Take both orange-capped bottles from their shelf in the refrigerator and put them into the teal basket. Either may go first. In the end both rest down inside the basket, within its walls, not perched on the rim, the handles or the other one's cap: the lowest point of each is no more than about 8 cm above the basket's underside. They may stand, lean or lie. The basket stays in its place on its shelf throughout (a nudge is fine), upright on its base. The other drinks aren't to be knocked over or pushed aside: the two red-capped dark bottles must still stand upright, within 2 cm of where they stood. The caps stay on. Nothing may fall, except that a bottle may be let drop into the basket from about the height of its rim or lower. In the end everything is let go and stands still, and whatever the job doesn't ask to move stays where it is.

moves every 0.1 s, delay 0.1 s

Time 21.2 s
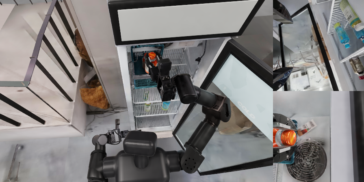C558 R519647401480507598598501520038e601688332 L506813342591532525538411476107e434787254

R494520541498504499490
R496533529496504499490
R497543521494504499490
R497555516492503498490e502514504
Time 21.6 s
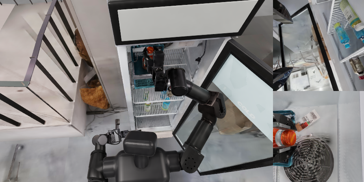C558 R518655415487510599599501513038e597690336 L506813342591532525538411476107e434787254

R498566515489503497490e504516503
R499565519487502497490
R498559523486501498490
R498544523488501498490
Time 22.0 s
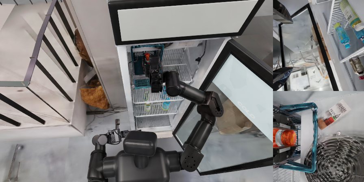C558 R518679422491525596600500509038e597696337 L506813342591532525538411476107e434787254

R498535521489500498490
R498522515492500499490e495495501
R500515510495500499490e498493499
R499506504498500499529
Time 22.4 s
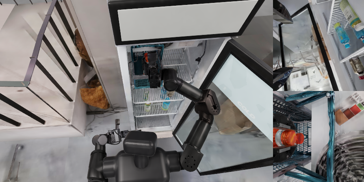C558 R517690430492537592600500509038e594696339 L506813342591532525538411476107e434787254

R500504502499500500529
R499503500499500500524
R499505500499500499509
R499505500
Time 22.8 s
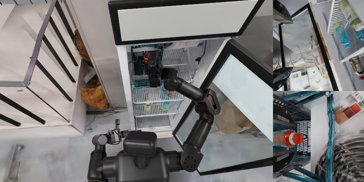C558 R517690430492537592600501508064e594695339 L506813342591532525538411476107e434787254

R499505500
R499504500
R499504500
R499503500
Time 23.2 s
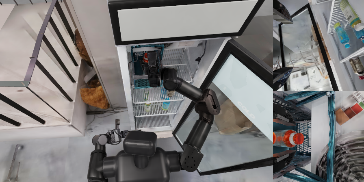C558 R517691430492538592600500509065e594695339 L506813342591532525538411476107e434787254

hold
hold
hold
hold
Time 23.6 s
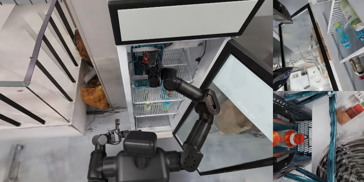C558 R517691430492538592600500509065e594695339 L506813342591532525538411476107e434787254

R501496493
R502493487501499500500
R503482470503498501500
R505475457505497501500
R503470447507495501500e525488480
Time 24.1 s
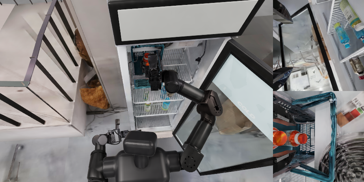C558 R518688422491537592599500510065e597695336 L506813342591532525538411476107e434787254

R505472444507495502500e527486477
R505477451505496501500
R504484459503496500500
R503489473502498500500
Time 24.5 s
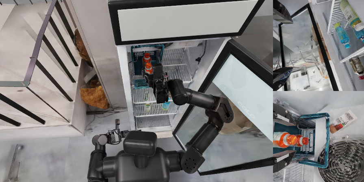C558 R519680401484531594599500517065e606691329 L506813342591532525538411476107e434787254

R504492483502499501500e511489485
R502496492e508490488
R503496498
hold
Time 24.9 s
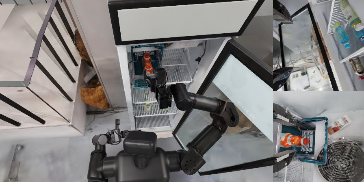C558 R520677395483529594598500518065e609688325 L506813342591532525538411476107e434787254

hold
hold
hold
hold
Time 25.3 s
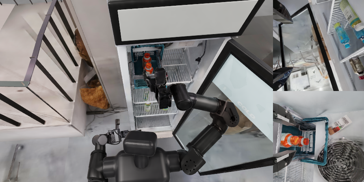C558 R520677395483529594598500518065e609688325 L506813342591532525538411476107e434787254

hold
hold
hold
hold
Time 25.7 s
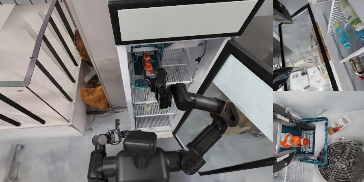C558 R520677395483529594598500518065e609688325 L506813342591532525538411476107e434787254

hold
hold
hold
hold
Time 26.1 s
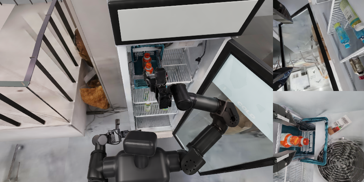C558 R520677395483529594598500518065e609688325 L506813342591532525538411476107e434787254

done
